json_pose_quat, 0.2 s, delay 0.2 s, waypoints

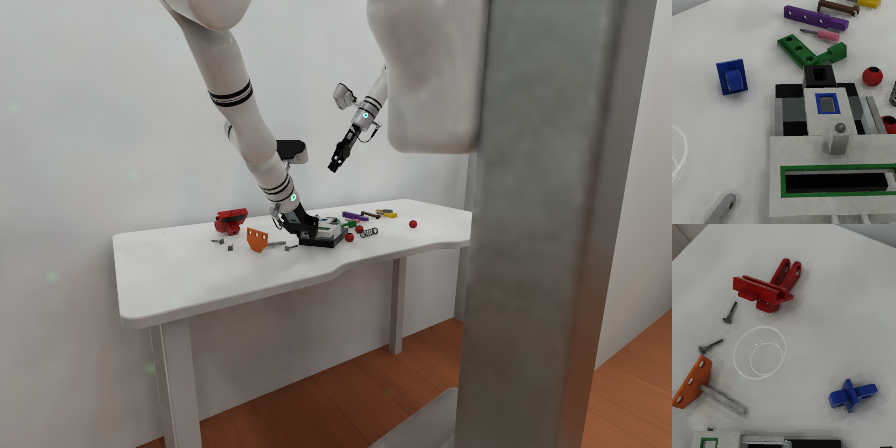R 405 -33 189, 17 52 -84, 63 -71 -31, 22. L 246 162 52, 43 -58 -69, -80 -59 0, 24. Camera -428 576 273, 78 -58 -24, -60 -80 0
{"right": {"position": [0.405, -0.033, 0.189], "rotation": [0.227, -0.910, -0.303, -0.170], "gripper": 0.022}, "left": {"position": [0.246, 0.162, 0.052], "rotation": [0.178, 0.821, -0.414, 0.351], "gripper": 0.024}}

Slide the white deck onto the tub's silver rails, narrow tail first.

{"right": {"position": [0.405, -0.034, 0.189], "rotation": [0.230, -0.910, -0.302, -0.168], "gripper": 0.023}, "left": {"position": [0.248, 0.158, 0.052], "rotation": [0.177, 0.822, -0.414, 0.349], "gripper": 0.011}}
